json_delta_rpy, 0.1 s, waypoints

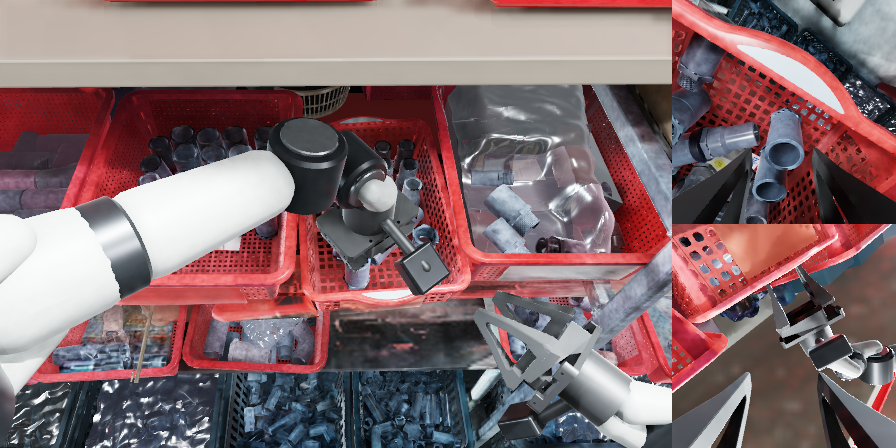R 354 -84 138, 73 69 -1, -61 65 46, 49. L 457 44 86, 3 -2 -100, -59 81 -4, 44. Camera 139 92 600, 58 -2 -81, -2 -100 1

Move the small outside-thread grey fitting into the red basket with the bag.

{"right": {"position": {"x": -0.9, "y": 0.7, "z": -0.2}, "rotation": {"roll": -0.4, "pitch": -0.5, "yaw": 0.3}, "grip": 0.55}, "left": {"position": {"x": -6.1, "y": -4.1, "z": 2.6}, "rotation": {"roll": -1.7, "pitch": -1.3, "yaw": -3.0}, "grip": 0.50}}
